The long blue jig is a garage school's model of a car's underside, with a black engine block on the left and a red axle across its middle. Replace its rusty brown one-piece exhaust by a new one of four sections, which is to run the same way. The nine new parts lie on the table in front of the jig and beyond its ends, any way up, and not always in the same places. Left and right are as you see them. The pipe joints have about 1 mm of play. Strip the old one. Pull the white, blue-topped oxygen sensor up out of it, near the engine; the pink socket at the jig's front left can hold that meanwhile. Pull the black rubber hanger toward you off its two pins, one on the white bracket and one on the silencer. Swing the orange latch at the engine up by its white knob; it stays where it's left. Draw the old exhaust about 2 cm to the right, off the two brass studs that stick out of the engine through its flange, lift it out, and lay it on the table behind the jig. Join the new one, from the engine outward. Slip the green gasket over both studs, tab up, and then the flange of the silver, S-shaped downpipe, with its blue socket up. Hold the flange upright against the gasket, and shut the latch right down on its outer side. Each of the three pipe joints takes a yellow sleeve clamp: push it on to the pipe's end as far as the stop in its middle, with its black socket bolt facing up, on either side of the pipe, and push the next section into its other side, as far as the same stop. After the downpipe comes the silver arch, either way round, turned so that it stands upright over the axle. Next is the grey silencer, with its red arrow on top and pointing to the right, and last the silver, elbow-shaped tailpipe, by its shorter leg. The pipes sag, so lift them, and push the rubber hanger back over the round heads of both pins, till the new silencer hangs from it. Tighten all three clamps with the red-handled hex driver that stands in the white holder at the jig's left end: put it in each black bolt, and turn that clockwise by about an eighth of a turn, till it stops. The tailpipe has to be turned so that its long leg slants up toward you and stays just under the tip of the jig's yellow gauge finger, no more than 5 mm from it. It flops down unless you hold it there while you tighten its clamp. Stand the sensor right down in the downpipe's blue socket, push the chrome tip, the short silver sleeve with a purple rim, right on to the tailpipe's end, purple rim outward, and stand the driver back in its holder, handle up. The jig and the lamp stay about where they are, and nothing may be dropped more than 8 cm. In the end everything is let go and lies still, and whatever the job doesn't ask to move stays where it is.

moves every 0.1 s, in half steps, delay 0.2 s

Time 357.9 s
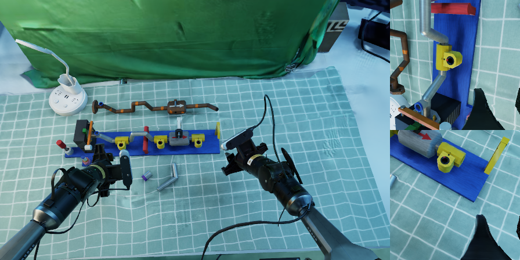C564 R533696326471579555587499549035 L446697316501588548499548412035

R504492512505506504500 L574520494498562546500
R504492512507504503500 L574522494498562546500
R504492512506502501500 L575524498498562546500
R504492512506502501500 L575526498498562546500
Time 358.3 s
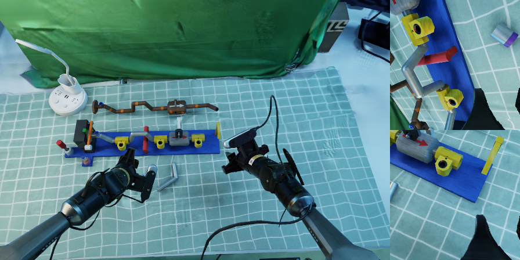C564 R533696327470578555589501546035 L459701315498589546458541419035

R504492509 L574528501498562546500
R503494508 L574530501498564546500
R501496504 L571530503500562544500
R500498503 L568530505499560543500
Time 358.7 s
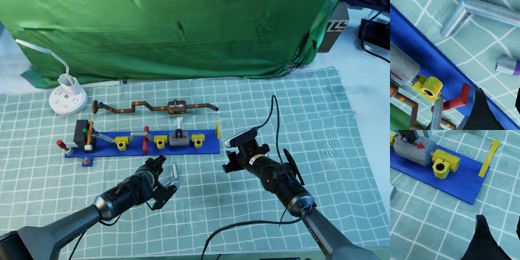C564 R533696328471577557589501545035 L475708314494588546421524443035

L559528507501552539500
L552524507500546534500
L537518508501534526500
L527514507501526522500
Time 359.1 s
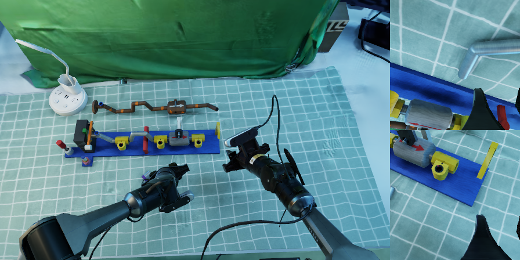C564 R533695328471577557589500545035 L484714315491588547406509467035

L516508506502518516500
L508502504502512513500
L502498503503506508500
L500496503502504506500
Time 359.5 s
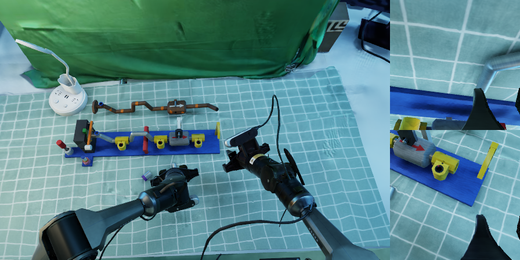C564 R533695328471577557589500545035 L488717316490587548402501478035

L498494501
L498494501
L498494501
L498494501
